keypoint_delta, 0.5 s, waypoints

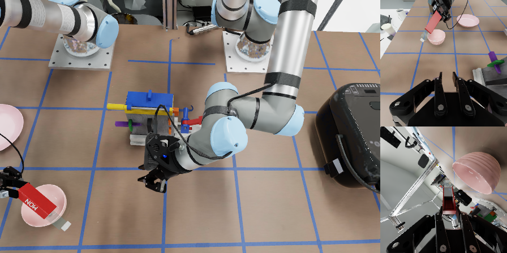R -398 665 156, 98 -1 -21, 16 68 72, 37. L -87 667 206, -64 77 -2, -3 1 100, 32. Camera 823, 6 88 47, 100 -7 0

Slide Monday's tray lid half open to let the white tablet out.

R501502502504523522493473471 L500500500500500505500500496
